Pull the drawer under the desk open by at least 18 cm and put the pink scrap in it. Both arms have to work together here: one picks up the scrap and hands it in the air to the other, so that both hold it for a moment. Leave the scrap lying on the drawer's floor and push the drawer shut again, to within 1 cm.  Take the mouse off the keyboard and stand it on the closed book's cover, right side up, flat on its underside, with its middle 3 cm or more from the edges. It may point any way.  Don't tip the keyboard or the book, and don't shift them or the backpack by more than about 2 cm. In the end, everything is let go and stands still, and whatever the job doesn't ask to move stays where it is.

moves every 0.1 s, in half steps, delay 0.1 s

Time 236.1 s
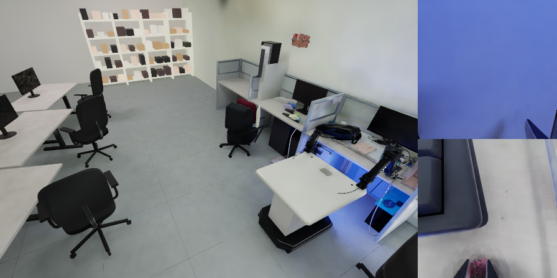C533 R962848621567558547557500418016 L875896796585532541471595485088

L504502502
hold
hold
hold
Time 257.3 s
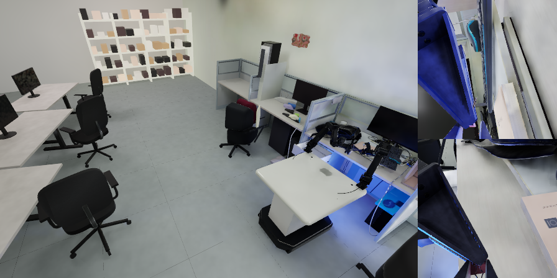C533 R909820689473539588596502528015 L911819692591511460494599513017

L502498501500500500492
L502498501500500500492
hold
hold
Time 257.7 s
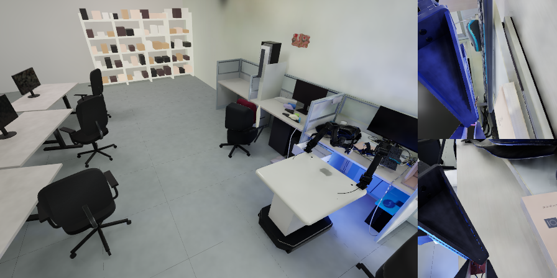C533 R909820689473539588596502528015 L911818692591511460494599513010

hold
hold
L500502500500500500491
L500502500500500500491
L500500500500500500492
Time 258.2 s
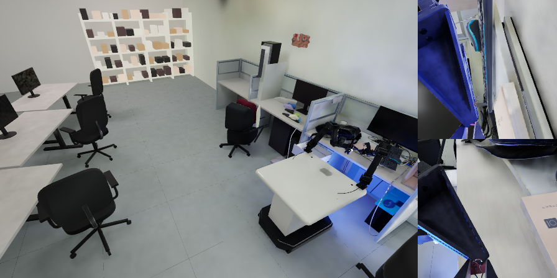C533 R909819689473539588596501529015 L911818692591511460494599513006

L500500500501500498495
L500500500500500500495
L500500500501500498495
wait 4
R498500499500500500514
R498500499500500500511
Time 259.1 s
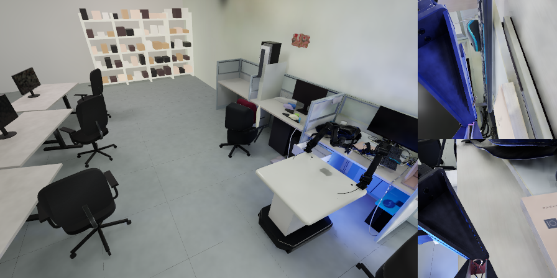C533 R909819689473539588596502528017 L911818692591511460494599513006

R498500499500498500507
hold
hold
hold
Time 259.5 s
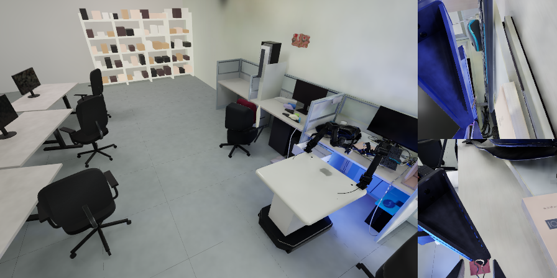C533 R909819689473539588596502529025 L911818692591510460495599513006

R500502500499500497515
R500502500499500497515
R502502501498500499508
hold
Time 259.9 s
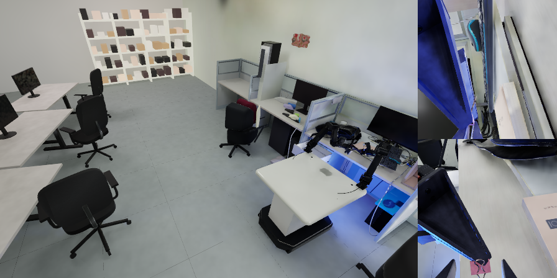C533 R909819689472539588596502529039 L911818692591510460495599513006

hold
R500504500
R505496487
R509488473
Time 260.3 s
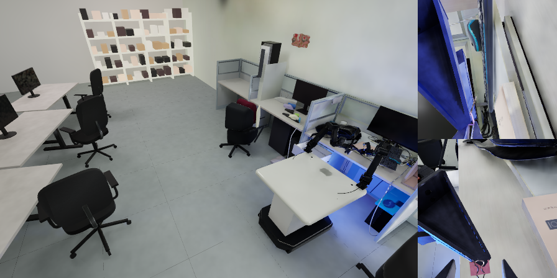C533 R909819689472540587596503529039 L911818692591510460495599513006

R510484471 L495502511496496503495
R506486474 L490504520493494505495
R503490477 L482502536486488506495
R505490476 L477500545481484506495
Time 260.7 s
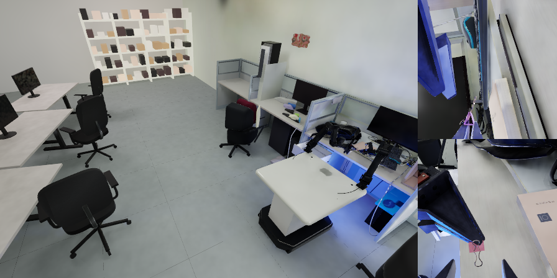C533 R911816684473540588596502529039 L909821696592513463490599510006

R517490471497506501511 L471500557477478506495
R528490463496512500511 L467500564474476507495
R523494472496510498506 L478496547479482505495
R524498470494510499509 L478498547479482505495
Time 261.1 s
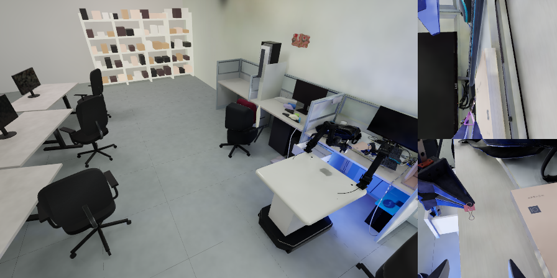C533 R915813679477541588597502524050 L903822707596514475484599495006

R529498465492510498509 L469504556476480508495
R523498472494508499505 L476502548481482506495
R527496473494510499510 L476500546481482506495
R531492469494512499509 L470504554476480508495
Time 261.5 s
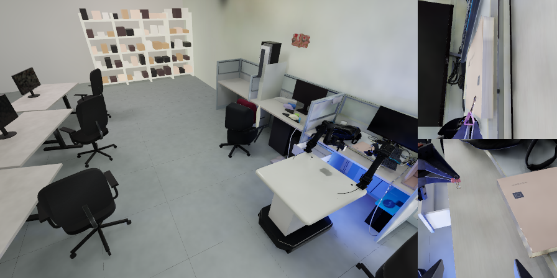C533 R919813674482545588598503519062 L897824716597517484481596482006

R527492473495510497505 L476504546481482506495
R529494474495510497509 L475506545480482508495
R532494472492512498509 L468510555477480511495
R528494476494510499505 L475508545480484508495
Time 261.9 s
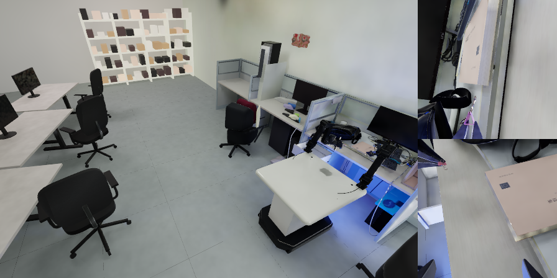C533 R925812669488548587599503512075 L891826727598521495479592467006

R531496475494510499509 L474510543479484510495
R534498472494510499508 L469512552475482510495
R530498477494510499500 L474512543480484508495
R531502478494510499505 L470516537479484510495
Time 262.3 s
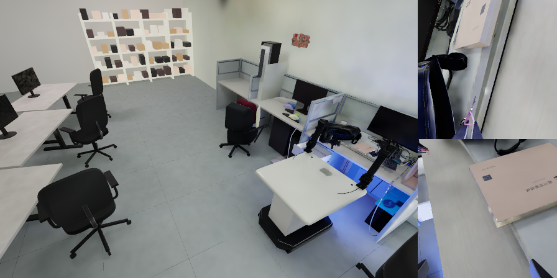C533 R931810664494551586600502505083 L886828737596526505479586453006

R536502478493512501505 L463518546475482510495
R532502480493510501500 L472516537480486508495
R534506481493510501500 L469520531480486508495
R539506480493512501500 L458524535475482510495
